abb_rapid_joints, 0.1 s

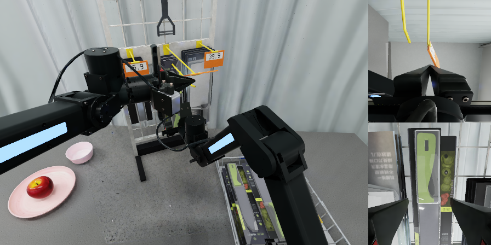R joints 27 131 74 51 9 1, 562 -1 264, 95 30 -10, -30 95 0, 66. L joints -22 87 72 12 50 91, 358 -32 517, 31 -95 -2, 2 -1 100, 0. Camera -57 3 709, 80 -4 -60, -6 -100 -1
T_ROB_R: MoveAbsJ [26.8,130.6,73.9,51.0,9.4,0.6], vmax, fine, tool0;
T_ROB_R: g_MoveTo 66.5;
T_ROB_L: MoveAbsJ [-22.1,87.2,72.4,12.4,50.1,90.9], vmax, fine, tool0;
T_ROB_L: g_MoveTo 0.0;

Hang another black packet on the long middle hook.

T_ROB_R: MoveAbsJ [27.1,129.0,70.3,52.5,10.1,0.7], vmax, fine, tool0;
T_ROB_R: g_MoveTo 66.6;
